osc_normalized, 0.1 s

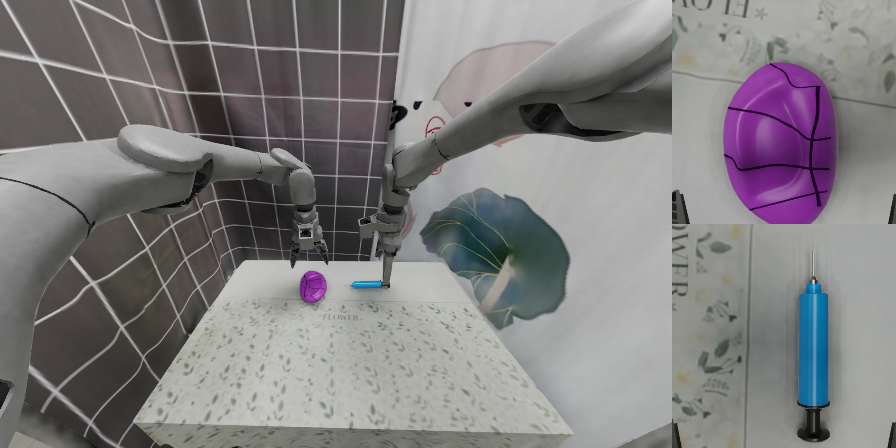R 574 -135 141, 8 1 -100, 100 2 8, 119. L 609 127 132, 8 1 -100, -14 99 0, 118. Base. Camera 45 23 614, 88 1 -48, 1 -100 -1

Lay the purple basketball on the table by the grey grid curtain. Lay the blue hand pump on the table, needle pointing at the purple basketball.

[0.002, 0.000, 0.004, 0.000, 0.000, 0.000, -1.00, 0.002, 0.002, 0.003, 0.000, 0.000, 0.000, -1.00, 0.000, 0.000, 0.000]
